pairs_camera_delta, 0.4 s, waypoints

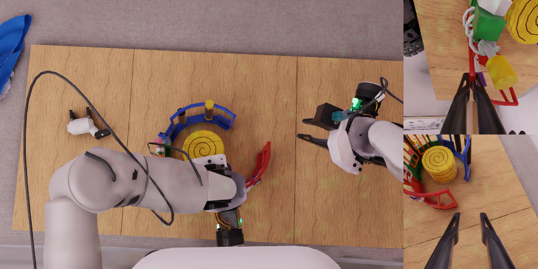R 165 -10 905, -70 -13 70, 34 -92 17, 22. L 50 92 930, 26 10 96, -15 -98 14, 6. Camera 1058, 0 -18 -98

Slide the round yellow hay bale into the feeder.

R: position x=+0 y=+0 z=+0 rotation rx=+0.0 ry=+0.1 rz=+0.1 grip=-1 | L: position x=+0 y=-4 z=+0 rotation rx=-0.3 ry=-1.5 rz=-8.2 grip=-6
